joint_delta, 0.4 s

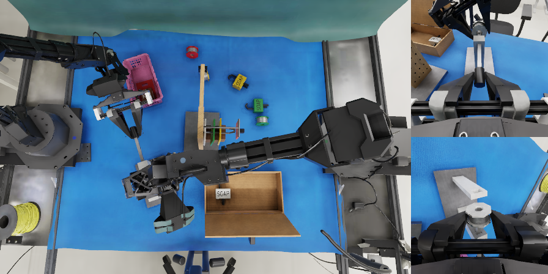R joints 12 35 -24 8 49 -102, -139 129 114, -18 43 -89, -30 83 46, 38. L joints 41 10 45 -63 80 147, 2 180 113, -88 -32 -34, -34 94 0, 18. Camera -132 -15 771, 19 0 -98, 2 -100 1

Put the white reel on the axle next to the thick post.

R481506490510504482489 L500500500500500500497
